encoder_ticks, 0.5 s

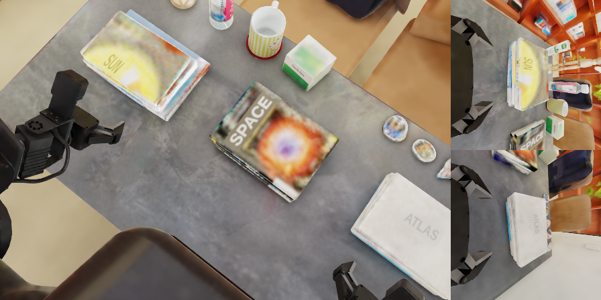R joints 37 -18 6 -131 -32 42 -32, 302 -236 77, 68 -10 -73, -12 -99 3, 107. L joints 59 36 18 -127 45 25 18, 242 409 88, 67 12 -73, 10 -99 -6, 107. Camera 161 18 907, 20 16 -97, 62 -79 0
2466,1840,2120,563,1683,2528,1687,107,2723,2458,2255,601,2555,2338,2248,107

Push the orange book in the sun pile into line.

2466,1840,2120,563,1683,2528,1687,107,2755,2455,2274,655,2541,2247,2140,107
